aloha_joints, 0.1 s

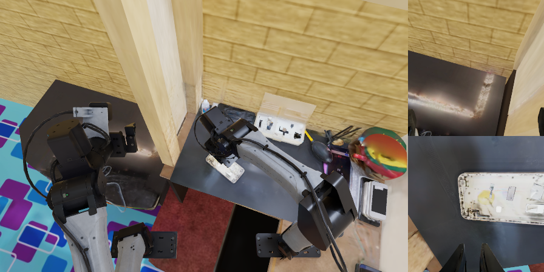R joints 39 96 74 -54 0 81, 276 -8 101, 18 14 -97, -66 -72 -23, 14. L joints 18 52 65 -48 15 9, 274 271 299, 83 -1 -55, 0 -100 1, 98. Camera -12 33 868, 42 1 -91, 0 -100 -1
[0.308, 0.903, 1.131, -0.841, 0.262, 0.160, 1.00, 0.679, 1.680, 1.292, -0.947, 0.000, 1.420, 0.14]

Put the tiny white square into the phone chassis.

done
